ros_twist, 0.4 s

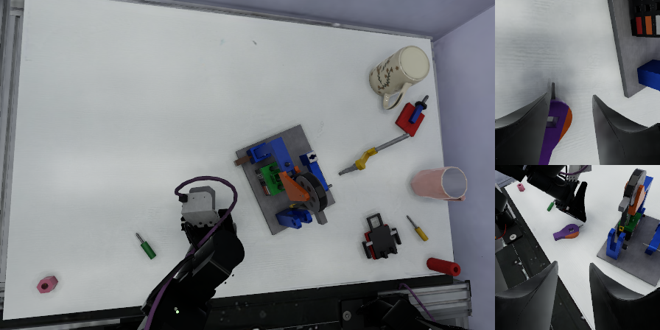R 94 -156 321, 51 84 -21, 83 -54 -14, 31. L 239 101 59, 58 -34 -74, 8 -88 46, 43. Camera 297 199 700, 12 -23 -97, -2 -97 23

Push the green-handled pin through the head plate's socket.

right_twist: {linear: {x: -0.005, y: 0.001, z: 0.001}, angular: {x: 0.00, y: 0.00, z: 0.01}}
right_gripper: {position: 0.032}
left_twist: {linear: {x: -0.060, y: 0.095, z: -0.009}, angular: {x: 0.28, y: 0.15, z: 0.37}}
left_gripper: {position: 0.043}
